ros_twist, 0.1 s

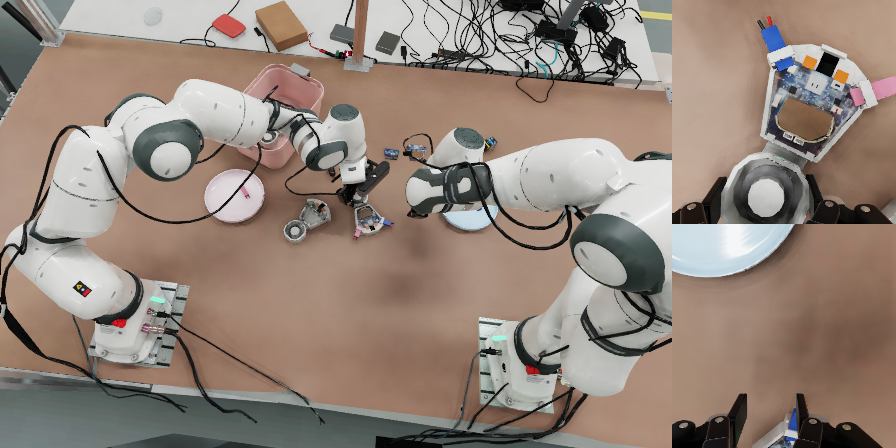R 358 -211 82, -1 17 -99, -100 -4 1, 44. L 406 -53 21, -12 -18 -98, -81 59 0, 66. Camera -184 -28 1122, 41 3 -91, 10 -99 2

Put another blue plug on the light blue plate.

right_twist: {linear: {x: -0.078, y: 0.090, z: -0.028}, angular: {x: -0.05, y: -0.01, z: -0.56}}
right_gripper: {position: 0.044}
left_twist: {linear: {x: -0.002, y: 0.000, z: -0.011}, angular: {x: -0.04, y: 0.00, z: 0.02}}
left_gripper: {position: 0.026}
